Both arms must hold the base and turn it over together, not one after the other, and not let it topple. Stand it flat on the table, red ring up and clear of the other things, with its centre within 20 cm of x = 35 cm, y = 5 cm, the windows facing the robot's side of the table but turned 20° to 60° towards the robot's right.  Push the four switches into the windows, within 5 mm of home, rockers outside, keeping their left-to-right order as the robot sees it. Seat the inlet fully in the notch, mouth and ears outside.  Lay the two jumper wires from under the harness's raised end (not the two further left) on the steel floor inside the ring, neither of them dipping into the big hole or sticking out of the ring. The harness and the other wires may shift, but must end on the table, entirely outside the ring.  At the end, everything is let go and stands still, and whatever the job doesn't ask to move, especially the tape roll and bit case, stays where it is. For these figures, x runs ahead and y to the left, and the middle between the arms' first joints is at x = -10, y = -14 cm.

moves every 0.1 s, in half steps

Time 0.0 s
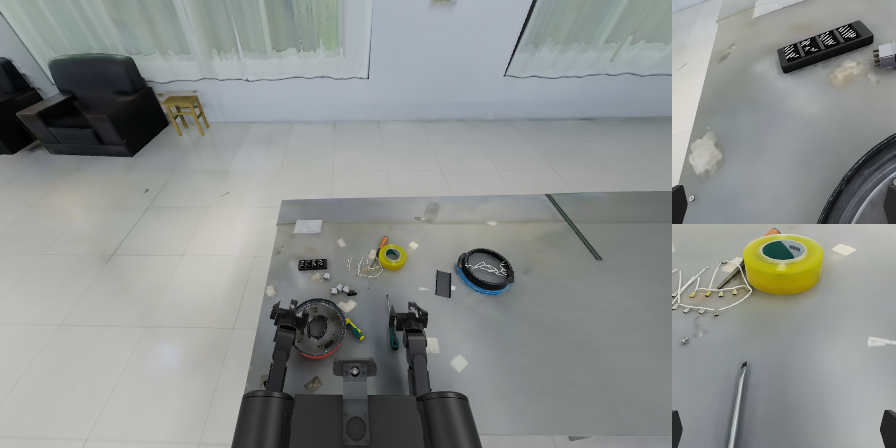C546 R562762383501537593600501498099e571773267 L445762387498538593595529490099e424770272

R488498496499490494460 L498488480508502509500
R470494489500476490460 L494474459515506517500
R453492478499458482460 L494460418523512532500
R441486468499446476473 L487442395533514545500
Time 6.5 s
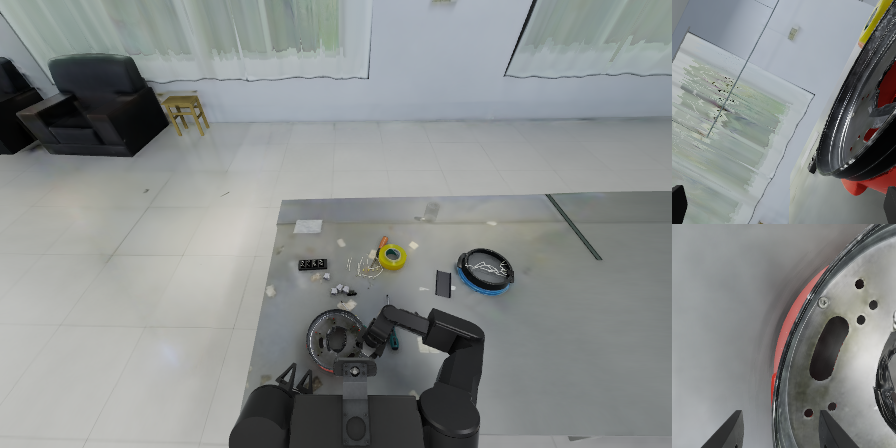C546 R516771340470595488416480550037e601723339 L462762326537477590545589504099e413746220

R491530498 L501508498
R488526496 L501508498
R486512504e488498508 L501508498
R488506506e490490513 L503506500
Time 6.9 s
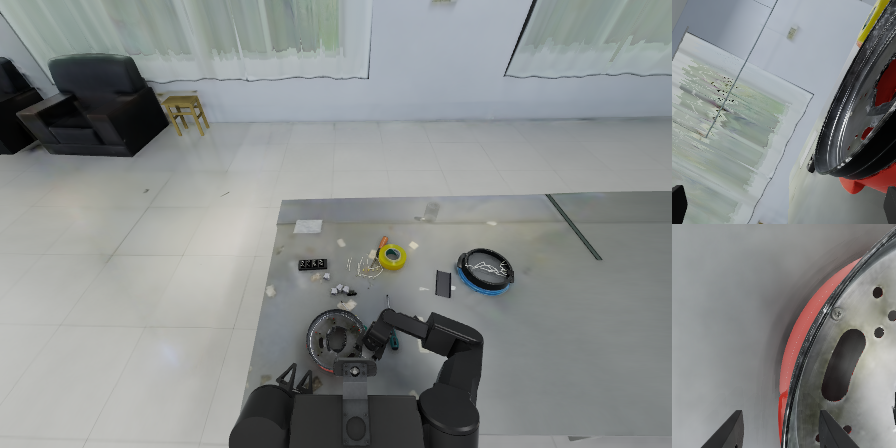C546 R516774339469594487416480551037e601725337 L462763326537477590544590504099e413746220

R495502506501498496463 L502504501
R496500505501500498463
R493500502500500500477
R493502502
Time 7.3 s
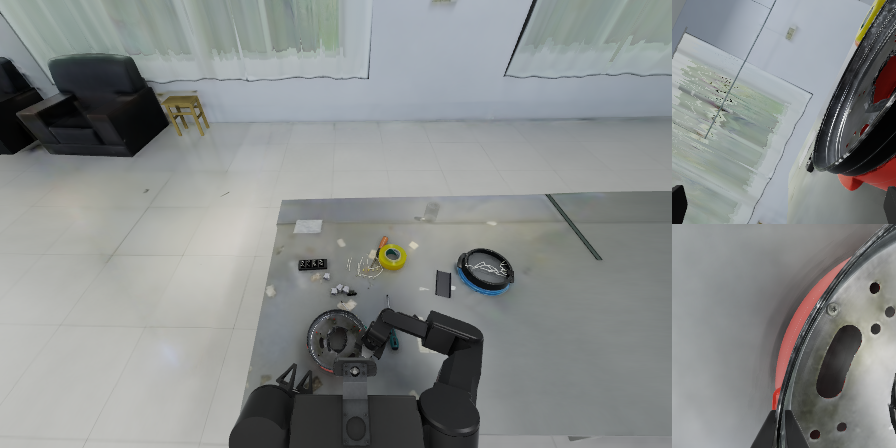C546 R516774339470595488416480550004e600724339 L462763326538478590544590504099e413746220

R494500501
R494500501
R494502501
R494502501
R494492501498500496497
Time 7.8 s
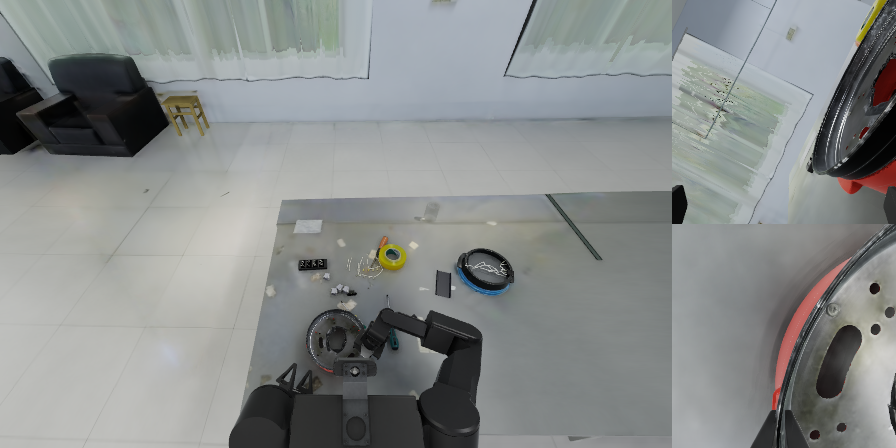C546 R515774339470595487416481551004e599723340 L462763326538478590544590504099e413746220

R494484501497500490497
R489470501498502483497
R480462499496506479497
R470456496497510475497
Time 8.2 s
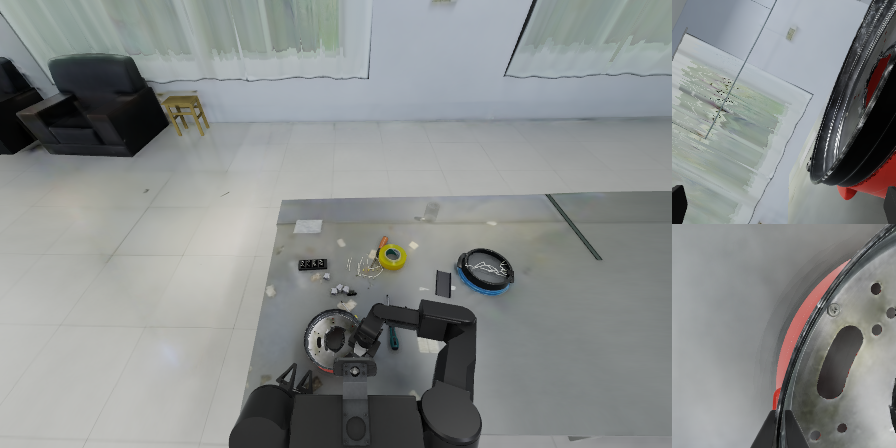C546 R511768338481597484417493556004e592711349 L462763326538478590544590504099e413746220

R458452492494518472497
R446452488494526472497
R436454487493534474497e401402547
R432460489490540477497e404408536 L502500501
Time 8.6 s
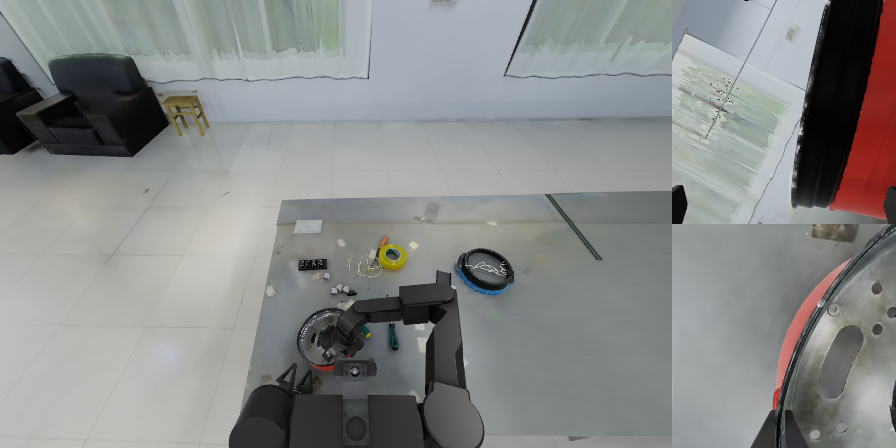C546 R498758334494597478434513574004e575695359 L462763326538478590544590504099e413746221

R435462502492542475497 L503500502
R443474508491546483497 L508500506
R447478512493544489497e448454507 L514500511
R465484515493536492497e463448504 L514500514
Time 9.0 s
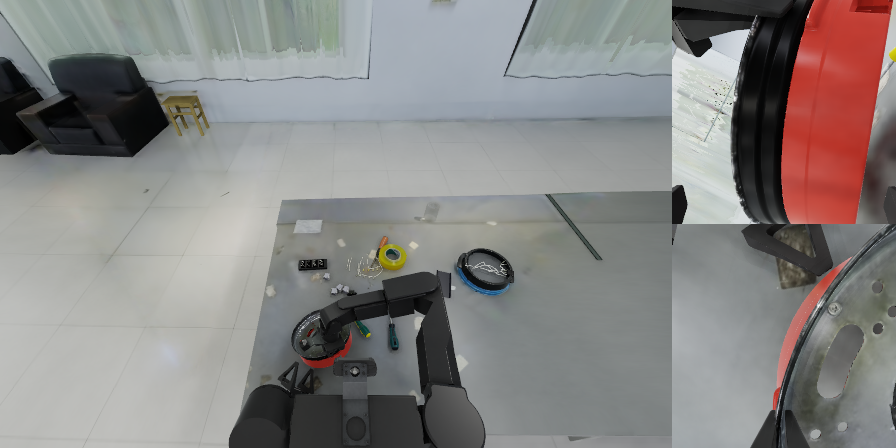C546 R486752334496596471461525589004e562685362 L464763328539478590543590504099e413747222

R481490521500524490497 L514498514
R490496513498516496497 L513500510
R493498505498508499497 L511500506
R498498503e490474500 L506500502
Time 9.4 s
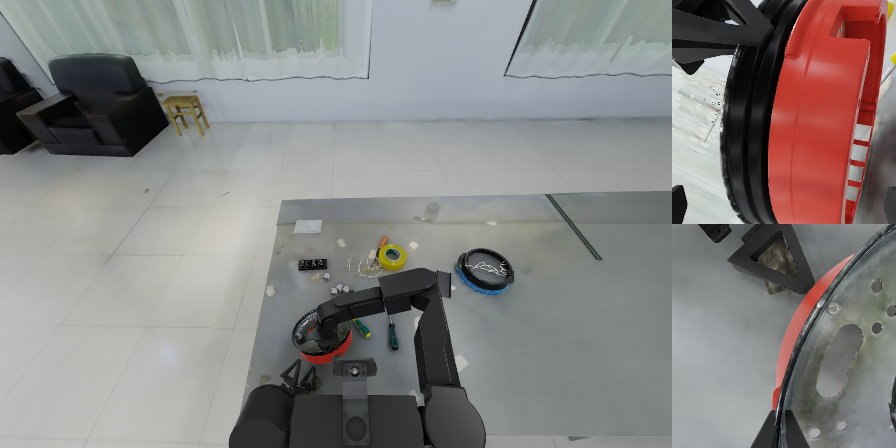C546 R484751335496596471470527592004e559681363 L465763330539478590543590504099e415749223

Re490474500
R506498505
hold
hold
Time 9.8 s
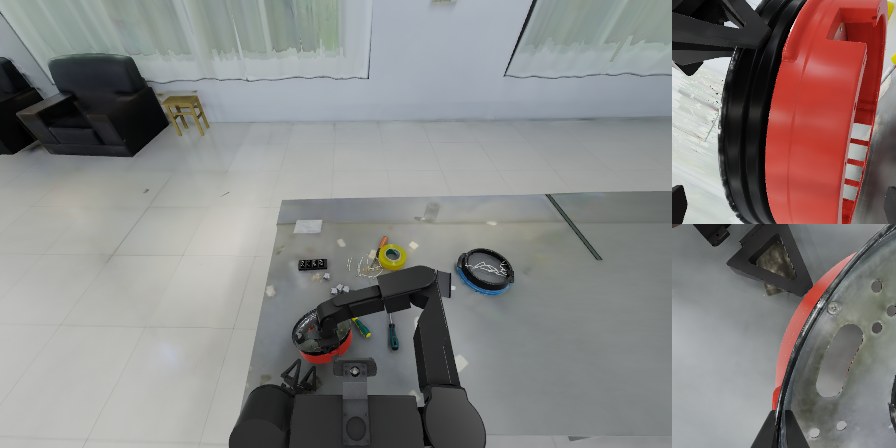C546 R483751336496595471472527592004e558678363 L465763330538478590543590504099e415750223

hold
L505498507
L508496516
L512488527
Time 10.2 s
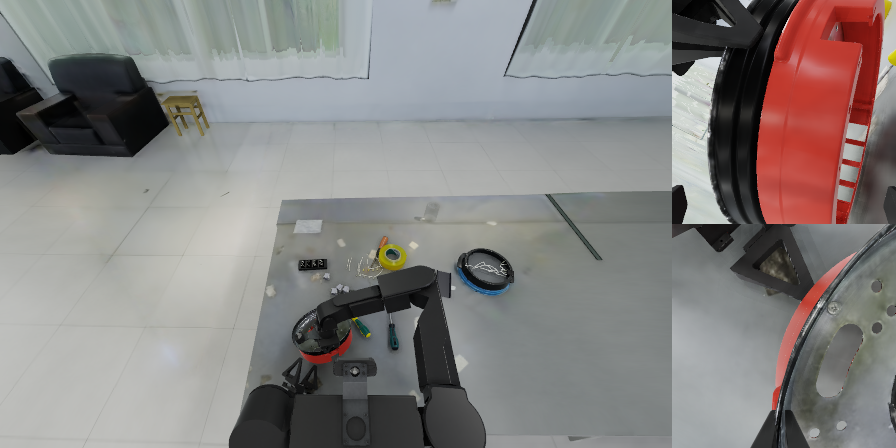C546 R483751336496595471472527592004e558678363 L467764332538479590543590503099e416751224

L510484529
L510484523
L509484517
L509486515
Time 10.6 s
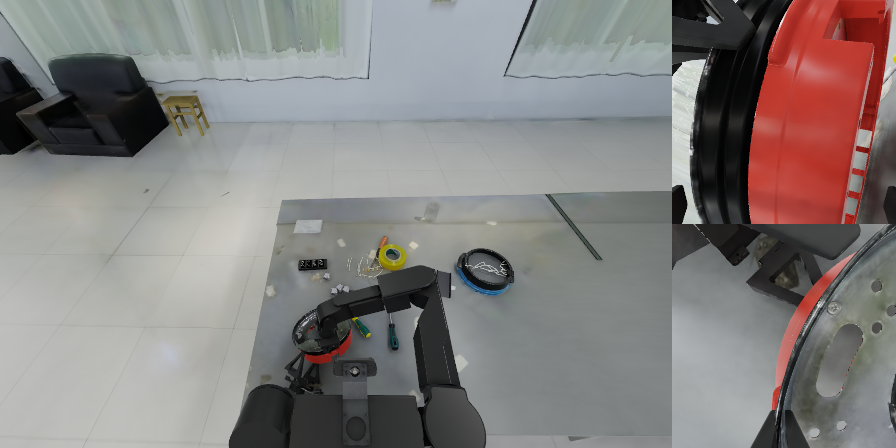C546 R483751336496595471472527592004e558678363 L468763336538479590543590503099e416753227

L506486515
L506486515
L505488509
L507486508
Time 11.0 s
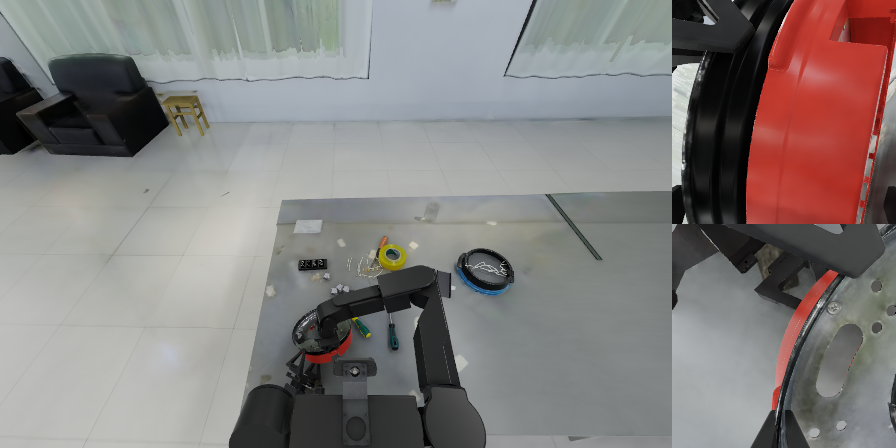C546 R483751336496595471472527592004e558678363 L469763339538479590543590503099e417755229

L505488509
L504486508
L502488504
L501492498503500500460
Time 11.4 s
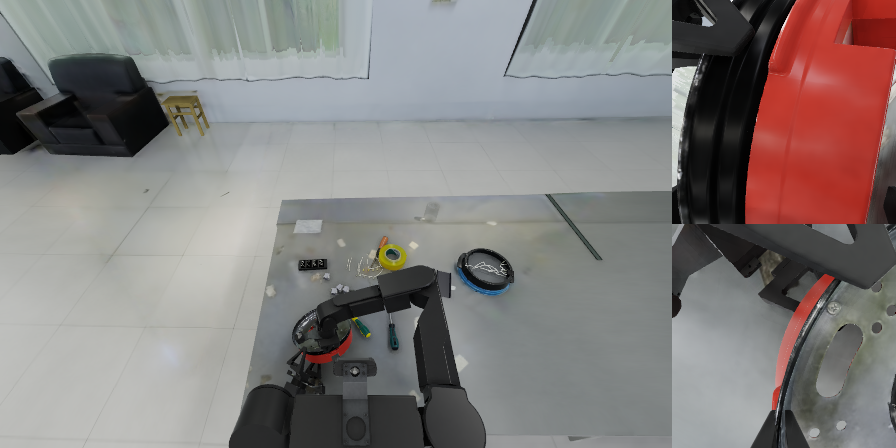C546 R484751336496596471472527592004e558678363 L469762340538478590543590504093e417756230

L501492498503500500460
L503496500500500500460
L503500500500500500460
L503500500500502500460
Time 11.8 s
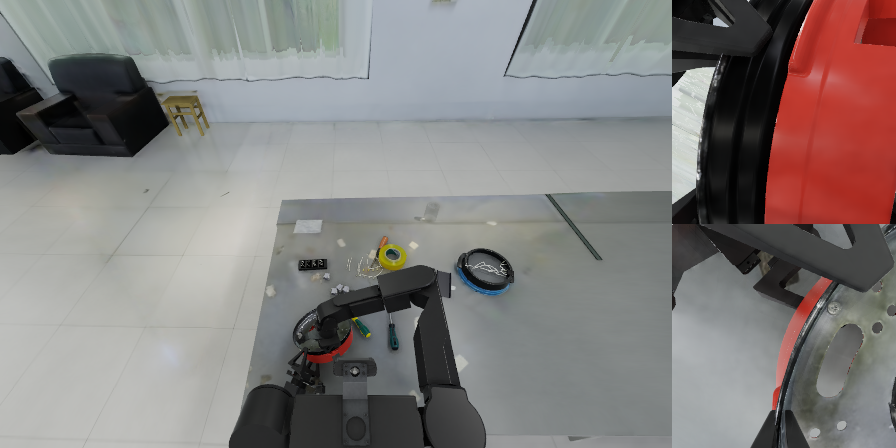C546 R484751336497596471472527592004e558678363 L469761340537477590544590505078e417756230

L501500498500502500460
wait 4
R500500500500500500527
R500500500500500500527
R503500500501500498521
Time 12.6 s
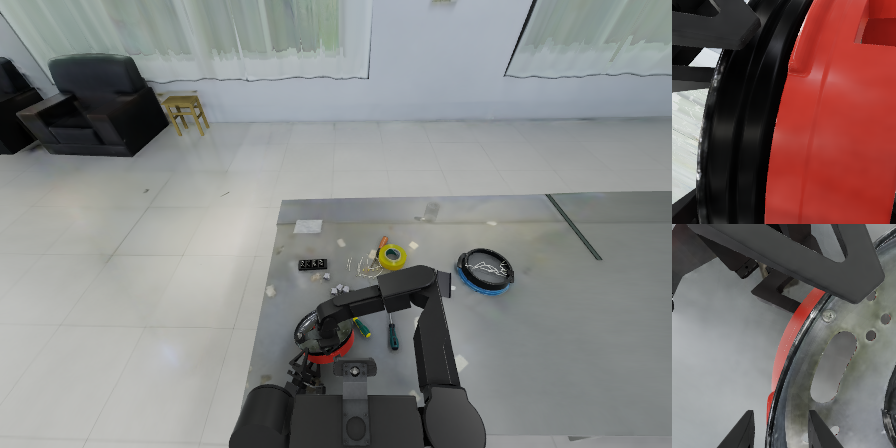C546 R484751336496596471471527592026e558678363 L470761340539477589544590504078e417756230

Re496488499 L496500502
R502490504e496476499
R503476510
R503462515502498501500
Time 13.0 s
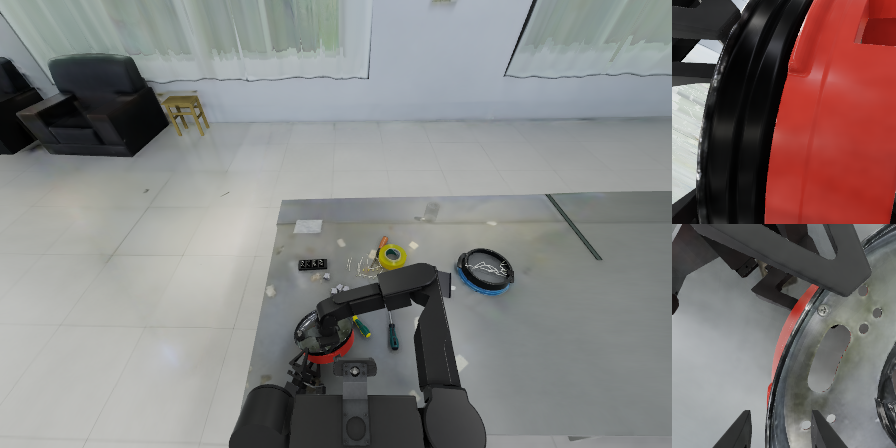C546 R484748336496595470472527592029e559674362 L470761340539477589544590504078e418756230

R502452517502498504500
R511462524514496521540
R520474529524494537540e578482488
R542492515528490545540e611510483
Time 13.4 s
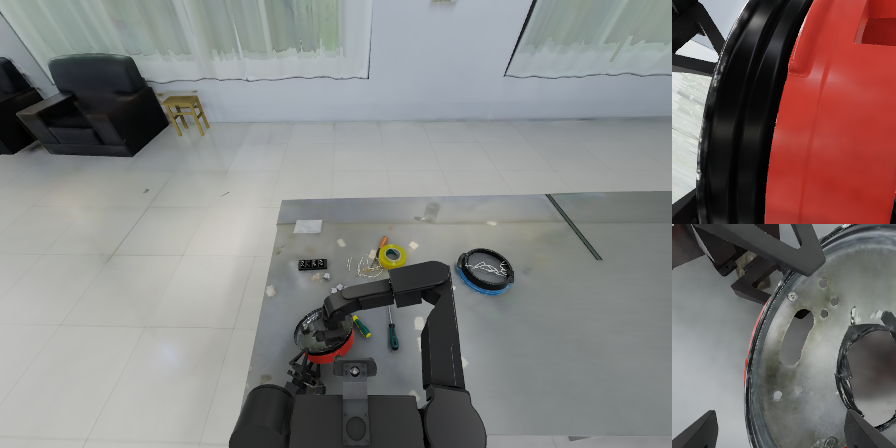C546 R486743343480596483465509593069e569671360 L470761340539477589544590504078e418756230

R542500508534484550537
R544506497530482552525
R545516492527482552510
R543518494527484552500
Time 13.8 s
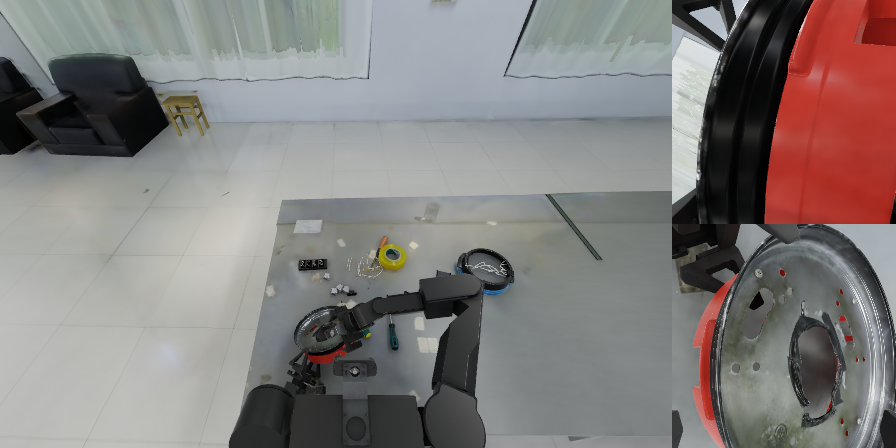C546 R493744348445583503458469585099e592681353 L470761340538477589544590504078e418756230

R544520497527486552500e622594431
R542524495527486552500e612598421
R540526498528486555500
R537530504527488552500
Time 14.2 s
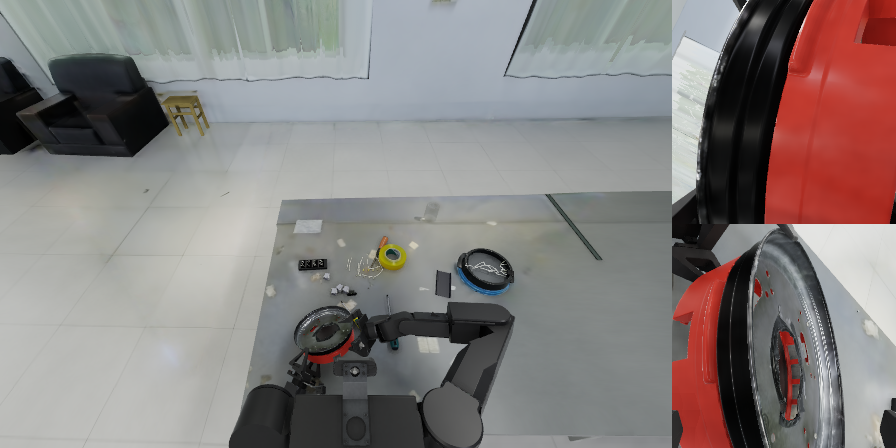C546 R499748349418557510465438570099e612696341 L470761340538477589544590504078e418756230

R535534510528490551500
R531542519528490551500
R535552530528492548500
R531554535529494547500
